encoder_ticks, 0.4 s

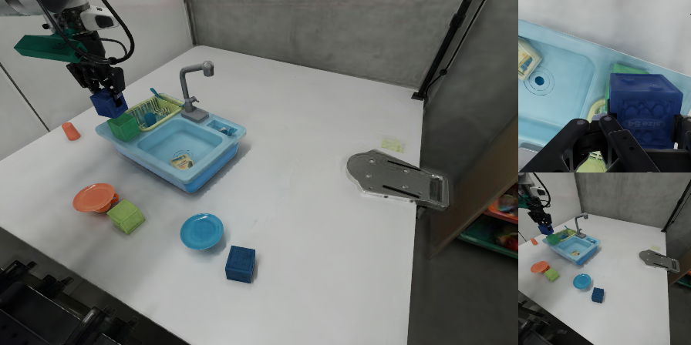R joints 2 34 19 -107 -16 137 24, 599 220 216, 0 0 -100, -13 99 0, 46. Camera 215 -373 572, 63 28 -72, 41 -91 0
2070,2434,2269,832,1864,3607,2319,46

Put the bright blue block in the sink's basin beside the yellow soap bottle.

2013,2437,2280,839,1854,3602,2136,6
